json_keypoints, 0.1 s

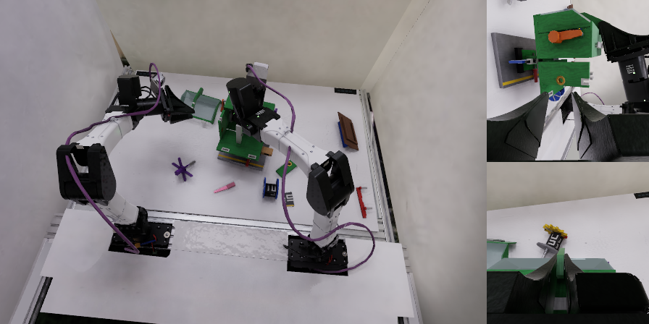R 454 -45 260, 95 -16 -27, -17 -99 0, 8. L 378 177 228, 47 -83 -28, -8 -36 93, 33. Camera -161 -50 922, 47 3 -88, 10 -99 2
{"right": {"points": [340.2, -25.9, 292.4, 456.5, -31.5, 260.1, 451.8, -59.0, 260.1]}, "left": {"points": [321.0, 277.5, 261.5, 375.5, 167.7, 252.4, 380.0, 187.0, 202.9]}}

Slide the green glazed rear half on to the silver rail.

{"right": {"points": [330.5, -21.6, 289.8, 446.1, -30.5, 257.1, 442.9, -50.2, 257.2]}, "left": {"points": [320.8, 277.4, 261.6, 375.2, 167.5, 252.7, 379.8, 187.1, 202.5]}}
